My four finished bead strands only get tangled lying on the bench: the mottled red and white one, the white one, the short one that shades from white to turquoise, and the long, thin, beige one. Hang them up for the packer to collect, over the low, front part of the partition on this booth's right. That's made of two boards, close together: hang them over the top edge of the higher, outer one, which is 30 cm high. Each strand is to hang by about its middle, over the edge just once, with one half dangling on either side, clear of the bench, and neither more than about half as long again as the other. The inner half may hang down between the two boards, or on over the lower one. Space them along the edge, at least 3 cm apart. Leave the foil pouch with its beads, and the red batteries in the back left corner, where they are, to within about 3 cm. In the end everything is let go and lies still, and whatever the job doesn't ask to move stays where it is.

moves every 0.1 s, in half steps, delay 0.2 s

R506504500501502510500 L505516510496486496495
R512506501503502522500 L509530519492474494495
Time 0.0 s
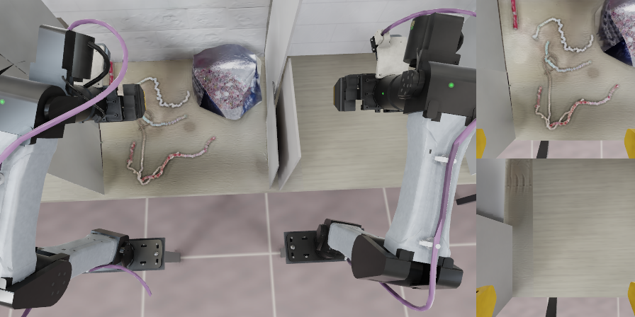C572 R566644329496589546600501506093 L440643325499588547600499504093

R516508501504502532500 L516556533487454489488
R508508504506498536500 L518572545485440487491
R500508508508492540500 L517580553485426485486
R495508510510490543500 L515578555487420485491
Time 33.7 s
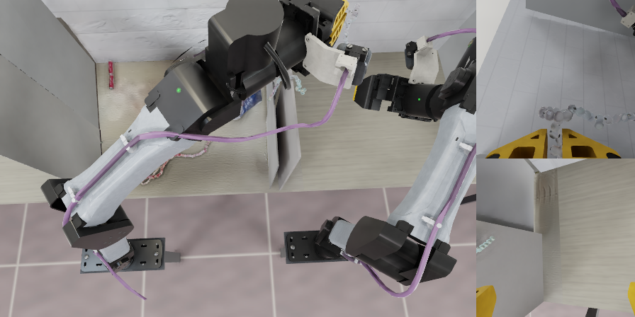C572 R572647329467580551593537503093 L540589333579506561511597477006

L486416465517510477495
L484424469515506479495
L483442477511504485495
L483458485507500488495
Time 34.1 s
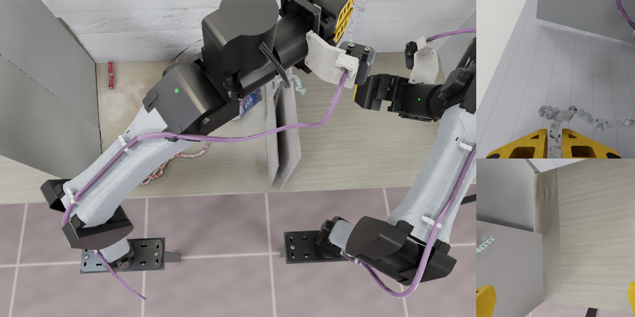C572 R572647329467580551593537503093 L540583330581497558516597481006

L486474493504500494495
L494492500
L500504504
L502512506
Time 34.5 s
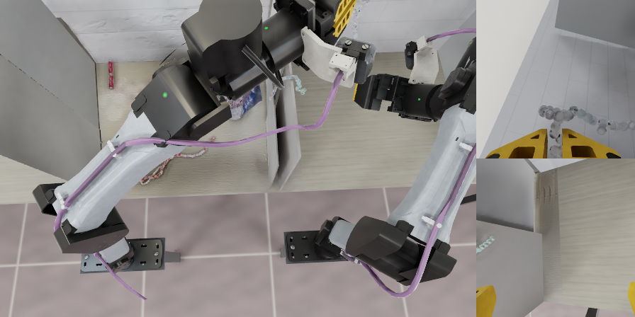C572 R572647329467580551593537503093 L538577328582491557521597485005

L502512506
L502512506
L502512504
L504512504
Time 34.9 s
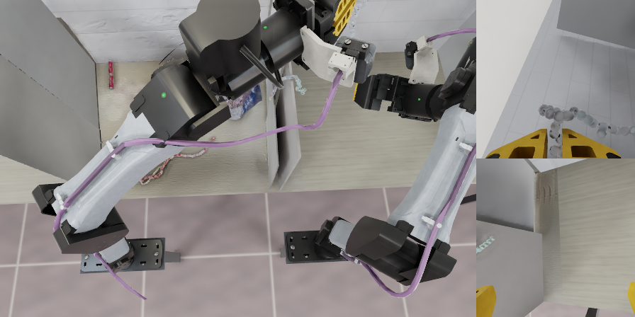C572 R572647329467580551593537503093 L538577328582491557521597485005

L504512504
L504510504
L504512504
L504510502
L504510502
L504508502
L502508504
L502506504
L502504502
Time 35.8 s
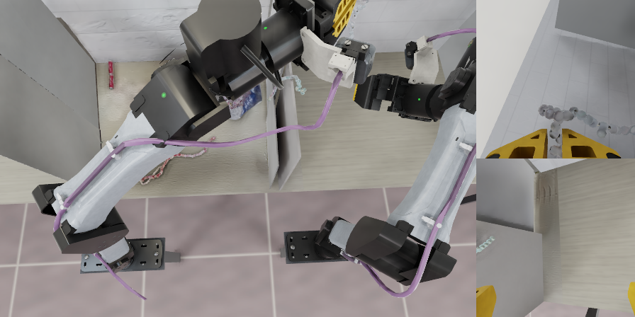C572 R572647329467580551593537503093 L538578328582492557520597484005

L504504502
L500536500489498509495
L494568500481498519495
L490622497468498532495
L480656493458498542495
L469658486452496539495
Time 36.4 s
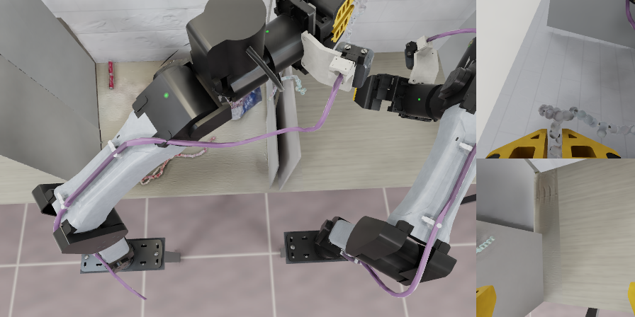C572 R572647329467580551593537503093 L539587329582503557512597478005

L461648484450494535495
L447628485447486523495
L435614488445480515495
L426598494446474505495
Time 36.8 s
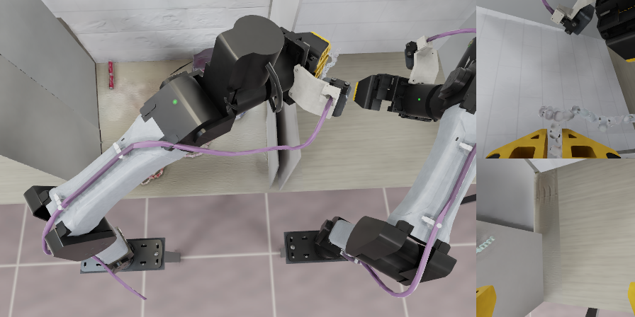C572 R572647329467580551593537503093 L536612327577534554491590457005

L422586496448468495495
L426576494451466487495
L432570494451464483495
L440564497455462478495
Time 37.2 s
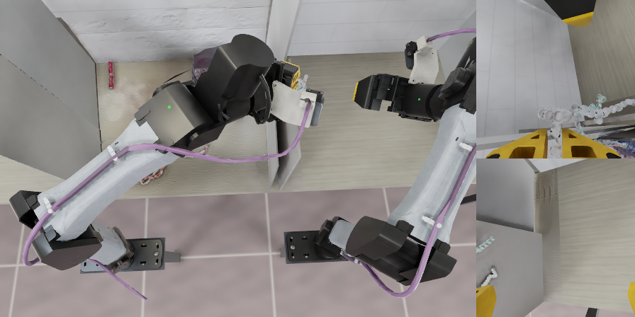C572 R572647329467580551593537503093 L525629326568551552494575434005

L446564499457462474495
L460566500462462470495
L474562505464462466495
L492548508470466466495
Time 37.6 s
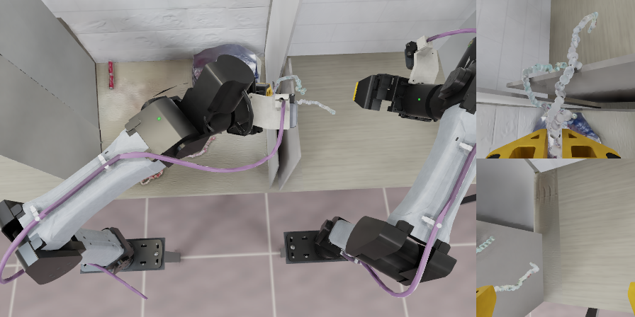C572 R572647329467580551593537503093 L516643325561560551510559420005

L504538508472470466495
L505510510484478471495
L506494508491484477495
L504484506497490482495
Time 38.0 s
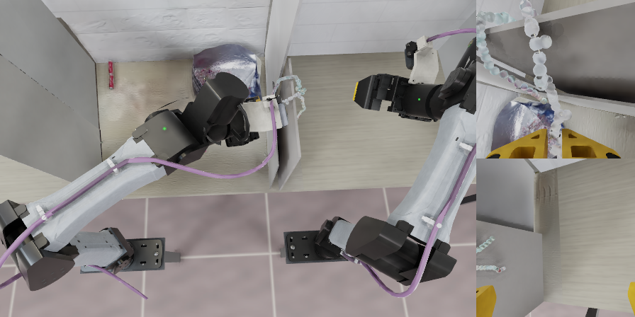C572 R572647329467580551593537503093 L515654325560562551527544414005

L502486506499494486495
L500488504501496490495
L498492502500496492495
L498492502500496492495
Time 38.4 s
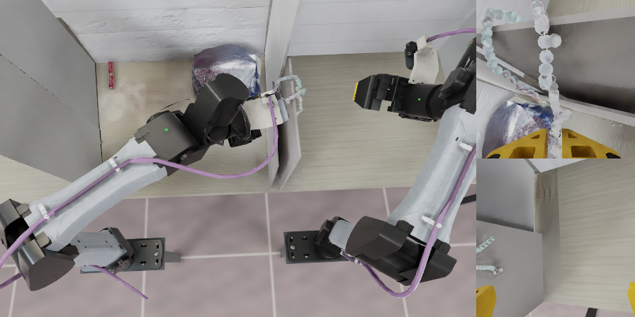C572 R572647329467580551593537503093 L516653325561560551530542415005

L496492502500498494495
L498492502
L500494500
hold
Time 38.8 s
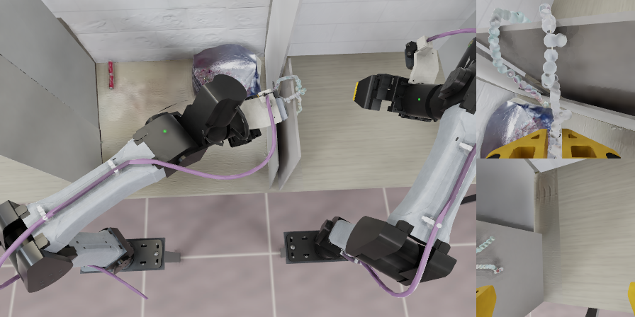C572 R572647329467580551593537503093 L515652326562558553533541415005

hold
hold
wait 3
L500502500500500500525
L500500498500500500525
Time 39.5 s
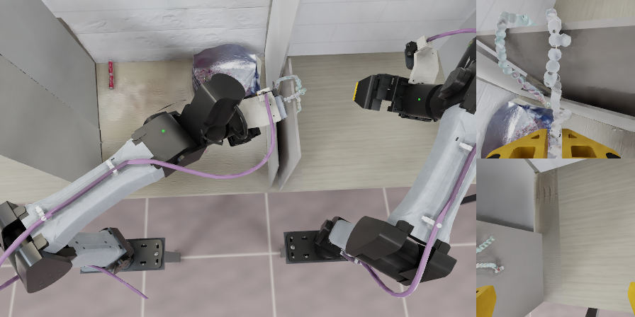C572 R572647329467580551593537503093 L515652326562558553533541415005

L500502498500500502519
hold
hold
hold
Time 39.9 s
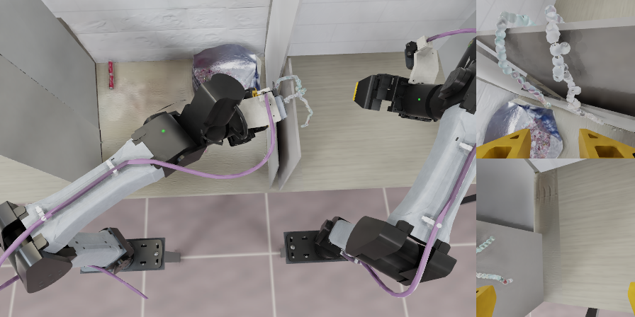C572 R572647329467580551593537503093 L515652326562558553533541415029

hold
hold
hold
hold
